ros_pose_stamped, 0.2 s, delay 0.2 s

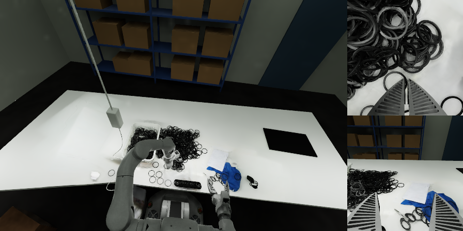R 355 -262 228, 93 -1 -37, -1 -100 1, 119. L 505 97 14, 0 0 -100, -81 -58 0, 6. Camera -51 35 1280, 68 5 -73, 10 -99 3
right_pose: {position: {x: 0.3549, y: -0.2619, z: 0.2276}, orientation: {x: 0.828, y: -0.003, z: 0.561, w: 0.005}}
right_gripper: {position: 0.1188}
left_pose: {position: {x: 0.5053, y: 0.0973, z: 0.0140}, orientation: {x: 0.889, y: -0.458, z: 0.002, w: 0.001}}
left_gripper: {position: 0.0055}

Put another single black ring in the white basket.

left_pose: {position: {x: 0.5042, y: 0.0992, z: 0.0485}, orientation: {x: 0.889, y: -0.458, z: 0.001, w: 0.000}}
left_gripper: {position: 0.0000}
